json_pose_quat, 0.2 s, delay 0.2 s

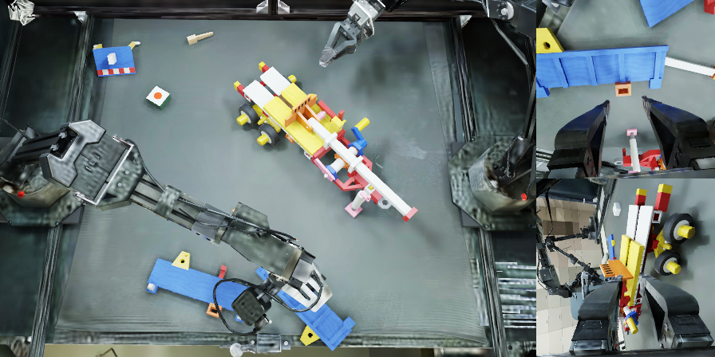R 222 -105 132, -58 73 -35, 34 -16 -92, 18. L -193 -52 74, 11 -10 -99, 71 70 1, 39. Camera -362 5 993, 35 0 -93, 1 -100 0
{"right": {"position": [0.222, -0.105, 0.132], "rotation": [0.553, -0.749, -0.335, 0.143], "gripper": 0.018}, "left": {"position": [-0.193, -0.052, 0.074], "rotation": [0.070, 0.386, 0.919, -0.023], "gripper": 0.039}}

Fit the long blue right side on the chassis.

{"right": {"rotation": [0.553, -0.750, -0.335, 0.142], "gripper": 0.019}, "left": {"position": [-0.191, -0.058, 0.063], "rotation": [0.052, 0.378, 0.924, -0.024], "gripper": 0.040}}
